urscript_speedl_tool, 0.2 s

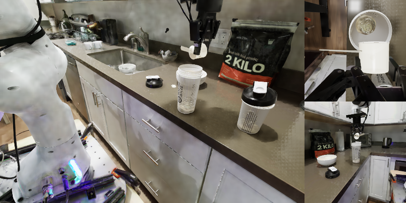R 165 132 560, -4 100 -2, 73 4 68, 45. Camera 387, 0 51 86, 100 1 0

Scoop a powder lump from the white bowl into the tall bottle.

speedl(in_tool([0.017, -0.002, 0.003, 0.01, -0.56, 0.02]), a=5)
rq_move(243)
